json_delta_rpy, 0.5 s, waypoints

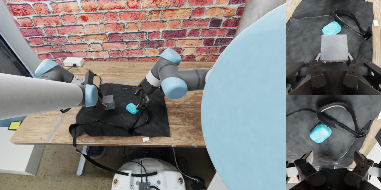R 466 65 132, -5 49 -87, -100 -9 0, 85. L 469 239 125, 11 -56 -82, -98 -21 0, 49. Camera 28 20 654, 68 2 -73, 2 -100 -1

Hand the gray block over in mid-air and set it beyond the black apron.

{"right": {"position": {"x": 2.1, "y": -11.6, "z": -24.5}, "rotation": {"roll": 0.3, "pitch": -0.3, "yaw": -33.9}}, "left": {"position": {"x": 37.7, "y": 211.3, "z": 5.6}, "rotation": {"roll": -0.2, "pitch": -0.2, "yaw": 0.0}, "grip": 0.12}}
